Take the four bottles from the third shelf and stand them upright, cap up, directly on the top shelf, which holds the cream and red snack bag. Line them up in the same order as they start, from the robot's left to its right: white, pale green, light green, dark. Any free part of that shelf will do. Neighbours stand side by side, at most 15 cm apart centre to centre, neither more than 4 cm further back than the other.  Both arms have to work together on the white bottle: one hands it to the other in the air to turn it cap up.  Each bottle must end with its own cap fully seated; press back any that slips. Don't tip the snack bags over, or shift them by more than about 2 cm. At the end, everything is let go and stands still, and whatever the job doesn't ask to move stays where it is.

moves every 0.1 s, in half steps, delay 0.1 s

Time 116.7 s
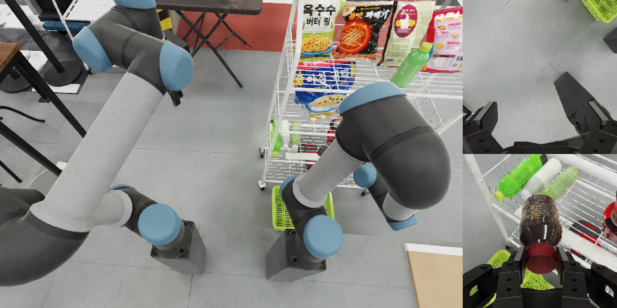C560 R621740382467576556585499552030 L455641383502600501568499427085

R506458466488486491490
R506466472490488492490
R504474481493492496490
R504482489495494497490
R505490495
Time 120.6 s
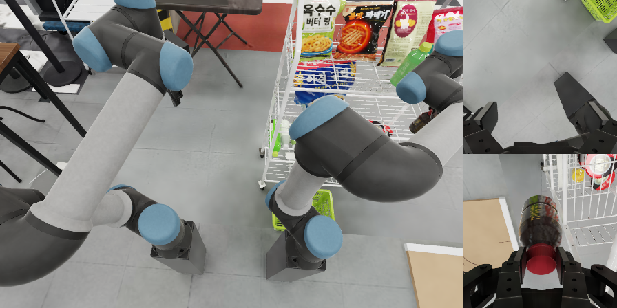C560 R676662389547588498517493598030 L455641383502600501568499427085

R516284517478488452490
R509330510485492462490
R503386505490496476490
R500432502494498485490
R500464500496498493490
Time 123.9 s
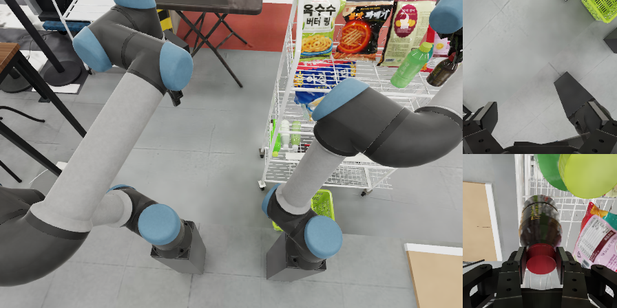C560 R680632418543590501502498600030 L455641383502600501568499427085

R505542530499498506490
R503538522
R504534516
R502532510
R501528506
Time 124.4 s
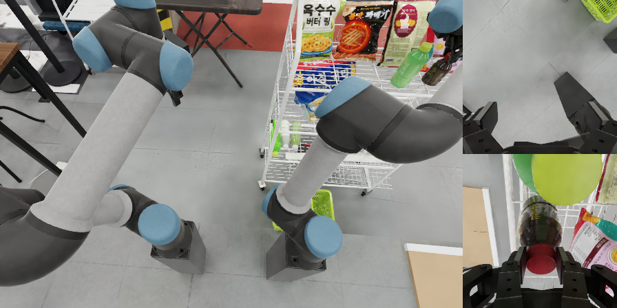C560 R681636422540592501501498600030 L455641383502600501568499427085

R501526506
R501522504500502502514
R501518504500502502509
R503516503500502502509
R502514501500500502509
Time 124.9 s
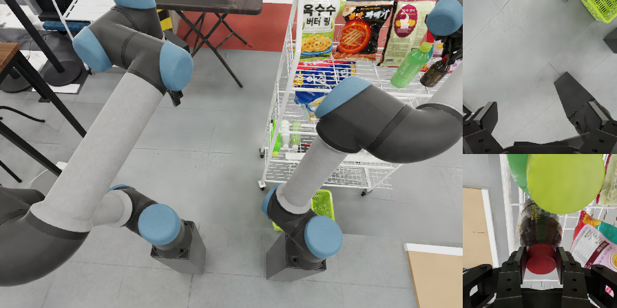C560 R681637422540592501501498600030 L455641383502600501568499427085

R502512501500500502509
R502512501
R502500501
R502486500
R502474500500500500500
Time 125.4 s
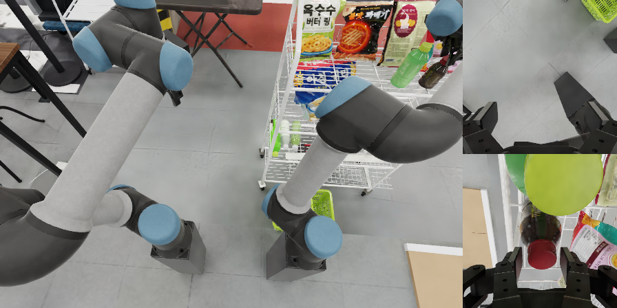C560 R681637422540592502501497600039 L455641383502600501568499427085

R502468500
R503472495499496496500
R504476493501492494500
R507480484505482486500
R507478476510474479500
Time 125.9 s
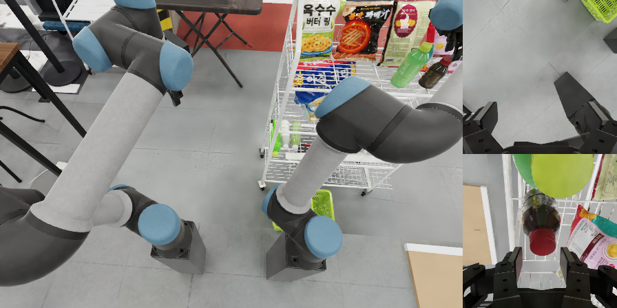C560 R681632422542591503499497600039 L455641383502600501568499427085

R507478470513466474500
R506478466514462470500
R505478462513460468500
R505476462515460468500
R503476460515460466500
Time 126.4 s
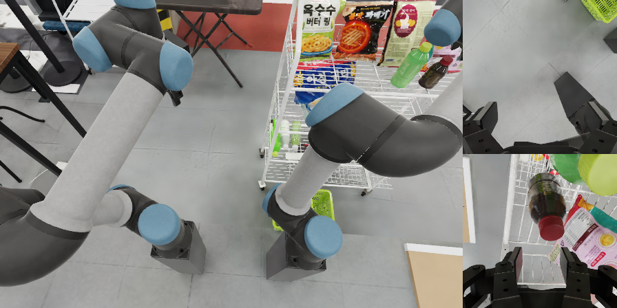C560 R681628418552584516482492598039 L455641383502600501568499427085

R503476460515460466500
R503476460515460466500
R503476460515458466500
R503476460515458466500
R503476460515458466500
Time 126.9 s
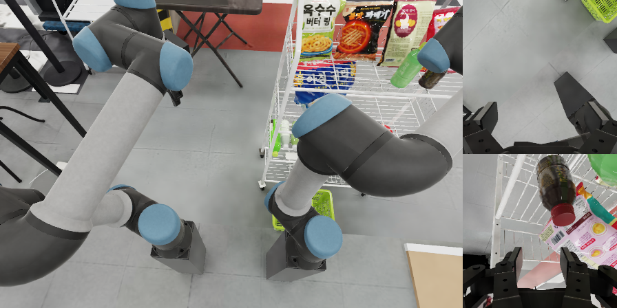C560 R682623411561570537458490590039 L455641383502600501568499427085

R503476460515458466500
R503476460515458466500
R503476460515460466500
R503476460515460466500
R503476460515460468500
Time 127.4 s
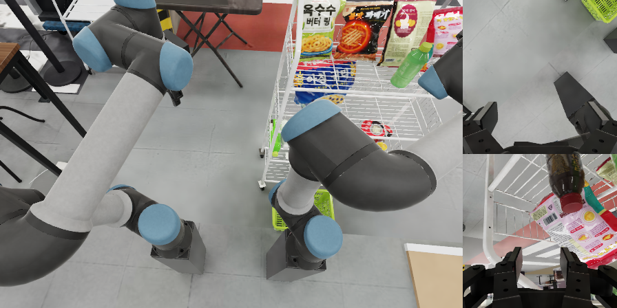C560 R682618406562557554439492579039 L455641383502600501568499427085

R503478460515458468500
R502480465514462470500
R501482467512466473500
R500490475510476479500
R500496484505484486500
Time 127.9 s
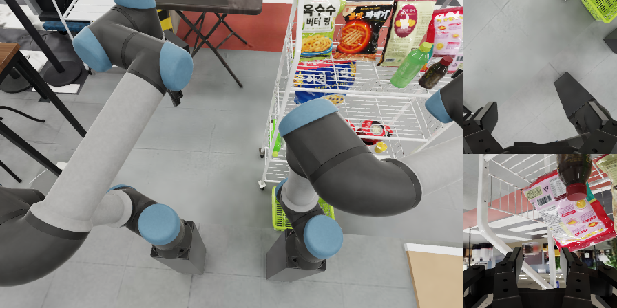C560 R683614401558542570424498565039 L455641383502600501568499427085

R502500489503492493500
R501504496
R501506498
R501508498
R501508498
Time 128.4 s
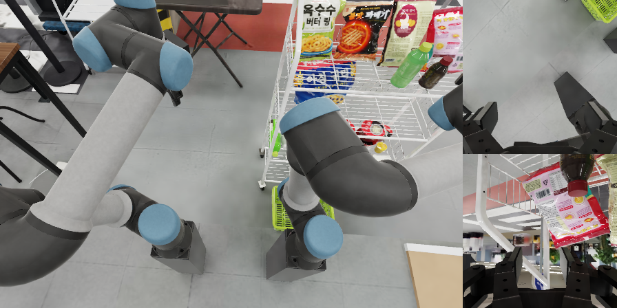C560 R682613400556538573421501561039 L455641383502600501568499427085

R501508498
R502508500
R502508500
R502506500
R502506500
R502506500
R504512499501500504500
R512532497504502509500
R524562496507504521500
R536600494512508532500
R547642489517514547500
R554682483520518561500
R556718477526524574500
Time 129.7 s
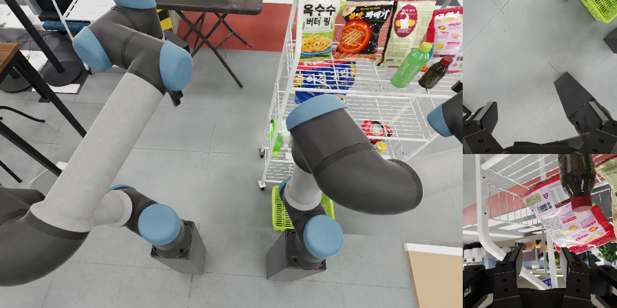C560 R686623399554541573423489563039 L455641383502600501568499427085

R554748469530530585500
R539700474525524570500
R531718466526530578500
R517736459530534585500
R504766448534542601500
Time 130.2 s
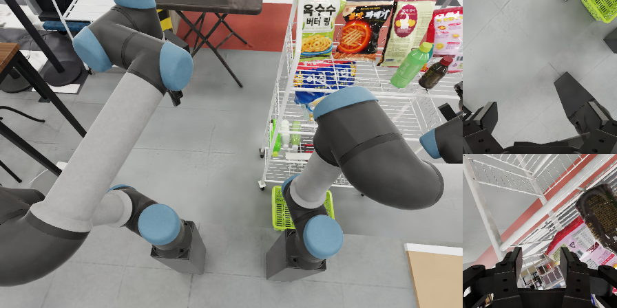C560 R693654395546551573443454568039 L455641383502600501568499427085

R498716455527534582500
R482728449532540591500
R463734445533546599500
R442752438539554612500
R447700451530544592500
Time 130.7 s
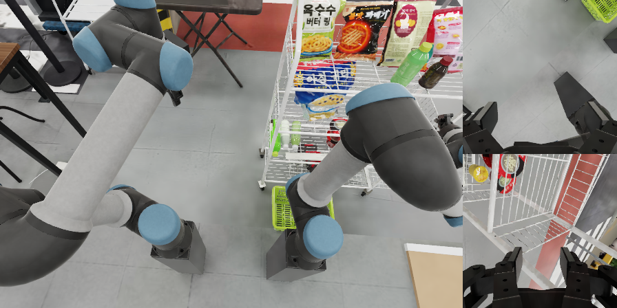C560 R692689388535558574486425565039 L455641383502600501568499427085

R428700449533548597500
R412692449534552603500
R391694447537558615500
R371688448539562624500
R360670453540564626500
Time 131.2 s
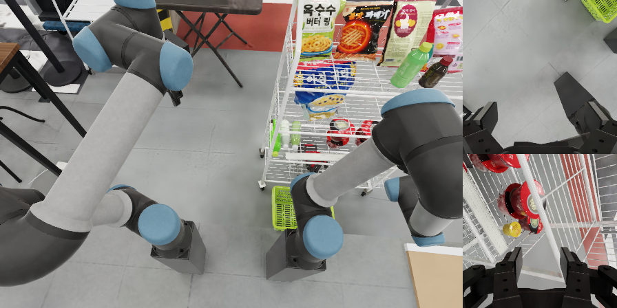C560 R681720379523560577543423547039 L455641383502600501568499427085

R353646460540564626500
R353618469538564620500
R359592476537560615500
R368568481533556607500
R380548489531550597500
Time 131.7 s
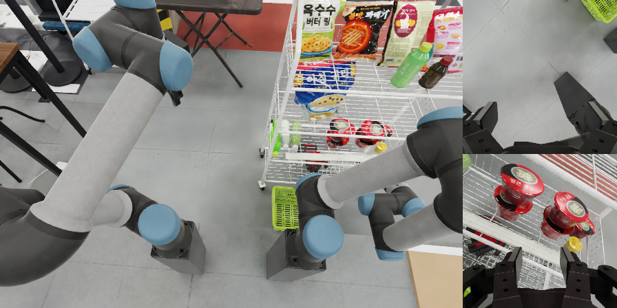C560 R660741373513554583592461511039 L455641383502600501568499427085

R396532494526544586500
R413520496523536573500
R432512499518530559500
R451506499514520542500
R467504501509514529500
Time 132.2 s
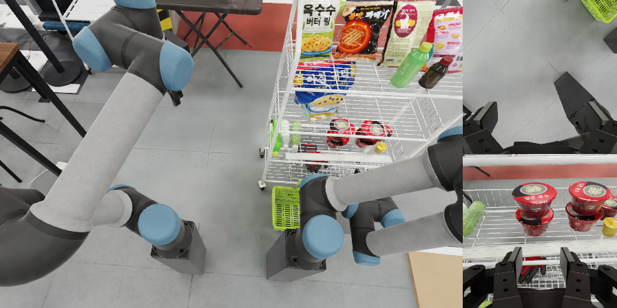C560 R645746372510548587599503487039 L455641383502600501568499427085

R482502500506508517500
R490502500502504510500
R494502499
R496502501
R496502501
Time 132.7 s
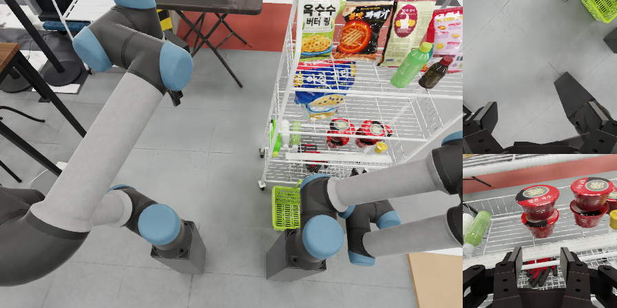C560 R643746372509546588598512483039 L455641383502600501568499427085

hold
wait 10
R500502502
R498512509496498499500
R494524518492494500500
R489540531486490501500
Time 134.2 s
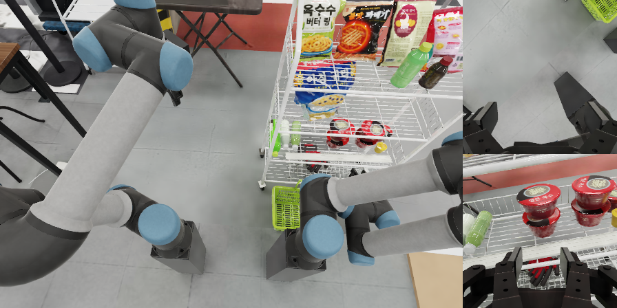C560 R642747373509547588598513483039 L455641383502600501568499427085

R484556547482488500500
R480572562477486499500
R473584578472486496500
R467594594471488492500
R457600607473490488500
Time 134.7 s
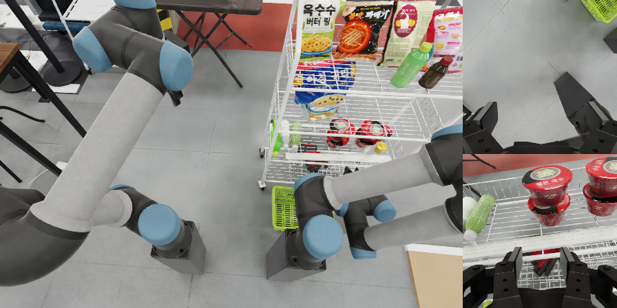C560 R639756380503555583599512488039 L455641383502600501568499427085

R446602619476494485500
R432598629483498481500
R416592635491502479500
R398584637499506480500
R383572632508508482500
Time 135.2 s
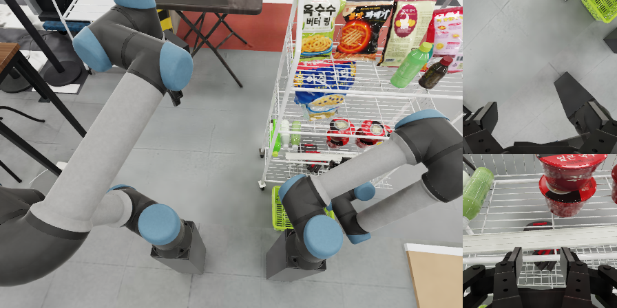C560 R630771398505565576600503491039 L455641383502600501568499427085

R366562622517510484500
R355548608526510488500
R347538591531510491500
R346528571536508496500
R354518553536508498500
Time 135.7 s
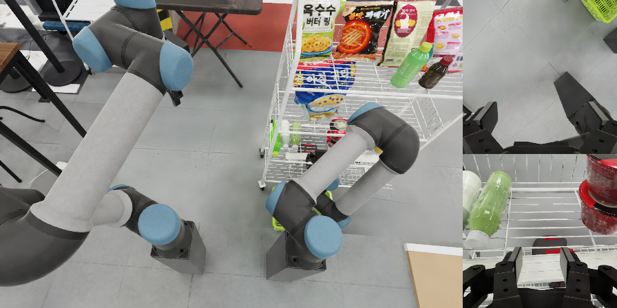C560 R611780416514558580599496486039 L455641383502600501568499427085

R368512535533506502500
R390506522530504503500
R419504513521502503500
R448502508515502503500
R470500505509500502500
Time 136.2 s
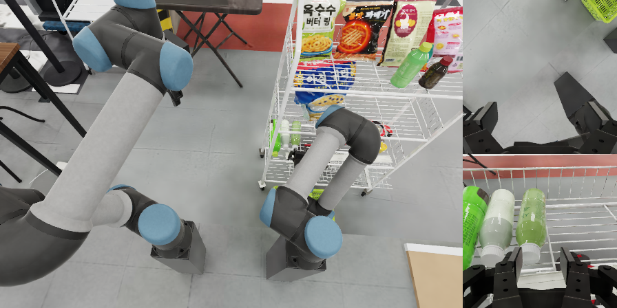C560 R591782421516544589598499483039 L455641383502600501568499427085

R486500503
R494500501
hold
hold
hold
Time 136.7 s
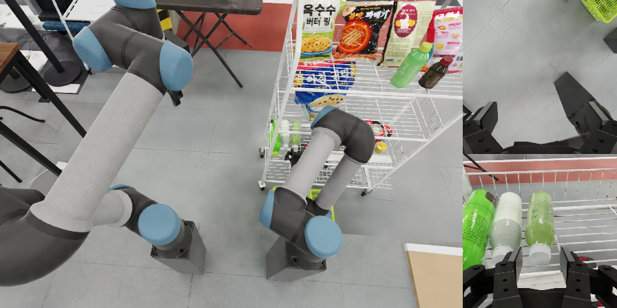C560 R589782421516542589598500483039 L455641383502600501568499427085

hold
R507498503504500516500
R515496503508502533500
R517496502508502541500
R519496502508502543500
R517498502507502537500
R515500503505500532500
